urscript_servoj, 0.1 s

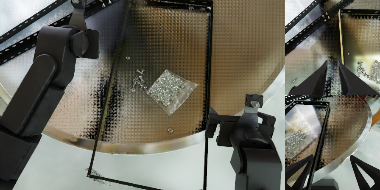R joints -2 4 -2 -107 -6 0 58, 449 -232 51, 79 0 -62, -1 -100 -2, 99. L joints 44 -12 -34 74 27 21 -72, 615 139 102, 57 -8 -82, -12 -99 1, 28. Camera 264 -45 607, 38 7 -92, 6 -100 -5
servoj([-0.0419, 0.0736, -0.0423, -1.8676, -0.0981, -0.0028, 1.0080]) # right
rq_move(1) # right
servoj([0.7620, -0.2158, -0.5897, 1.2829, 0.4638, 0.3610, -1.2500]) # left
rq_move(183) # left

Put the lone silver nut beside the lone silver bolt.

servoj([0.8013, -0.1594, -0.6153, 1.1989, 0.4341, 0.4038, -1.2647]) # left
rq_move(180) # left
